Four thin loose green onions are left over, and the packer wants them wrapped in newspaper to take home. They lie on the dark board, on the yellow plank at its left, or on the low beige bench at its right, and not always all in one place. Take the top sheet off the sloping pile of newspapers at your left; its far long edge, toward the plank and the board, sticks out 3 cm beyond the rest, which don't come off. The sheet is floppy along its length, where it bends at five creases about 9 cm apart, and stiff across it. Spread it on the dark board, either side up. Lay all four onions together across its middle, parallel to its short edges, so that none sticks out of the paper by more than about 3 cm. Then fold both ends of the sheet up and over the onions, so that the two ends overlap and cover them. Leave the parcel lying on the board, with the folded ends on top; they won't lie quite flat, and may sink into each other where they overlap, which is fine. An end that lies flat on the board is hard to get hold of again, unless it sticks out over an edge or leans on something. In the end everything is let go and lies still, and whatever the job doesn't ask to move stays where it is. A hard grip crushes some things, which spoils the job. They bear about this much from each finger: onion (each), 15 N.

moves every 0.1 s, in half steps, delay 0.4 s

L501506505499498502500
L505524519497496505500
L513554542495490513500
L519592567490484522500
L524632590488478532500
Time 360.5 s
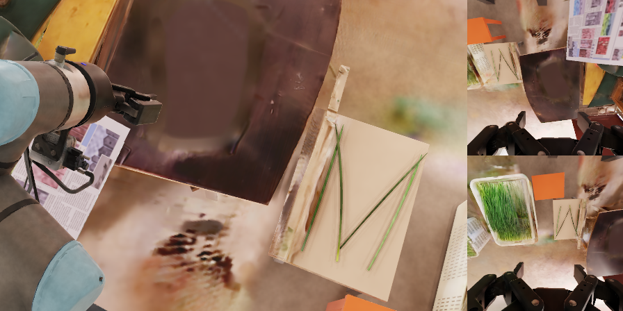C573 R611693258518588544409497542087 L463689333522588543410501543087

L526674607485472542500
L523710617484468551500
L513744621487466559500
L507696592491474548500
L497716586492474553500
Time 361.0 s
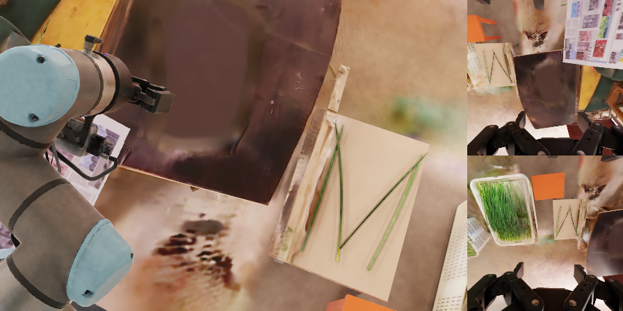C573 R611693258518588544409497542087 L465699340512591541408496538087

L485734579495476557500
L471764574496476567500
L473714556497482554500
L460726546501484558500
L446732534504486562500
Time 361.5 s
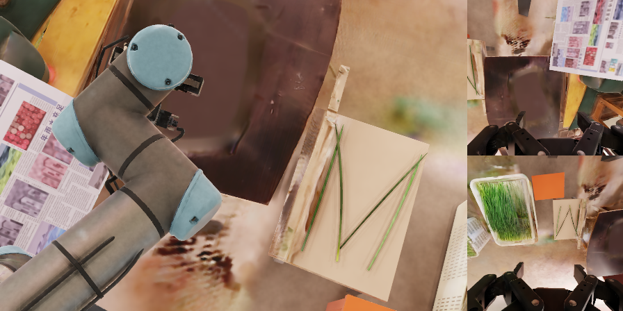C573 R611693258518588544409497542087 L467731356482592534407473524087

L429748524505488567500
L438696515505492556500
L428694505507496557500
L421686496508500555500
L412686489508504558500
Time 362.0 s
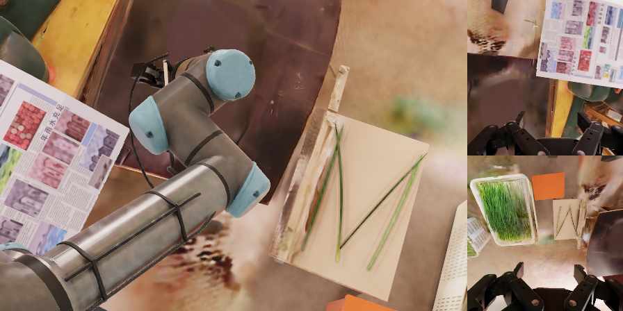C573 R611693258518588544409497542087 L462766365451582530418445515087

L406678483509508556500
L407660477510510552500
L416634477509510544500
L430606478507510536500
L448576482506508526500
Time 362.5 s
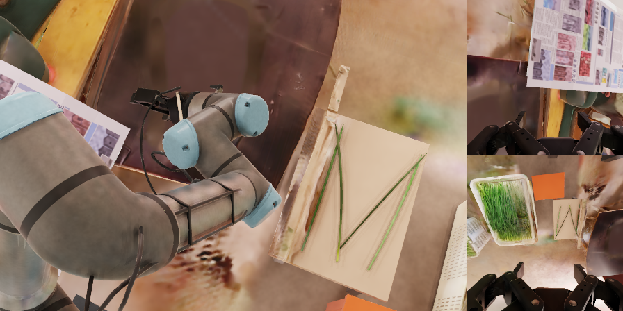C573 R611693258518588544409497542087 L451796366428562531438422512087

L466548487503506518500
L479528492501504510500
L489514496
L495508497
L498504499
